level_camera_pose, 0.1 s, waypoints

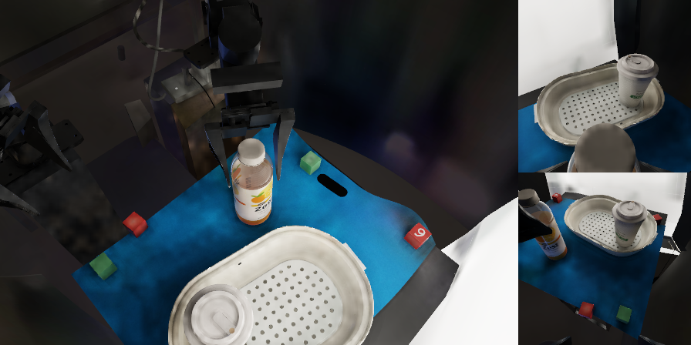R -297 498 293, 75 60 -28, -36 2 -93, 74. L -9 543 340, 14 39 -91, -99 0 -16, 74. Camera 670, 0 84 54, 100 0 0
R426624323575560472464502407074 L498636335514539409401500484074

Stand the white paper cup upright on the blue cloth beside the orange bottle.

R431627318575560472463502407074 L496634340515542410401500484074
